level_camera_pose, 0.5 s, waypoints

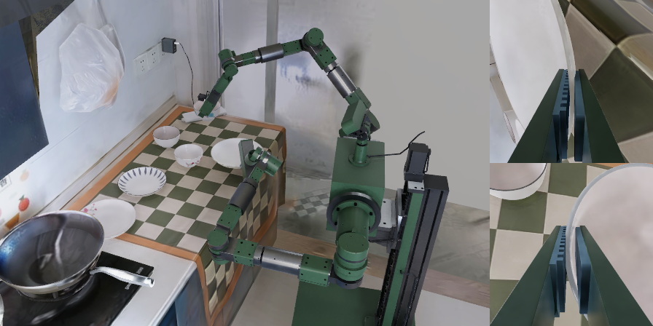R -179 1060 1918, -45 83 32, 30 -19 93, 6. L -5 1136 1635, -15 68 72, 14 73 -66, 4. Base. Head -7 39. Camera 1198, 0 56 83, 100 0 0
R455765730455583532530481593006 L499784659485568572514573434004 B500500500 E500500

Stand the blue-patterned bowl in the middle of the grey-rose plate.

R455765730455583532531481593000 L501785690493568573507573432000
